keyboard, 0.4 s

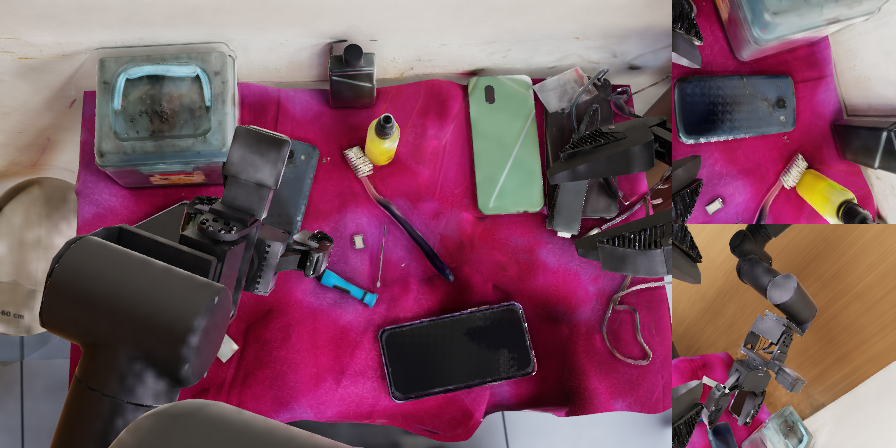R 163 618 157, -96 20 -19, -2 64 77, 82. L -71 886 217, 14 89 43, 95 0 -32, 76. Camera 912, 0 97 23, 100 0 0

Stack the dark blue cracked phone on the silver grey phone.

L> d2 f15 w9 k1 q4
